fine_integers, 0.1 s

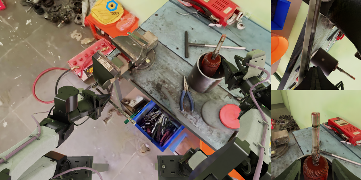R 329 -363 243, 93 30 -21, 30 -95 1, 39. L 254 66 107, 55 -65 -52, 68 -2 74, 0. Camera 9 -47 816, 36 1 -93, -1 -100 -1
32873,-36345,24289,-22795,-3618,-18427,3948,25385,6630,10662,17324,12231,997,0

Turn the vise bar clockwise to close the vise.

32875,-36363,24276,-22809,-3594,-18422,3974,24526,5645,6950,17492,12964,856,0
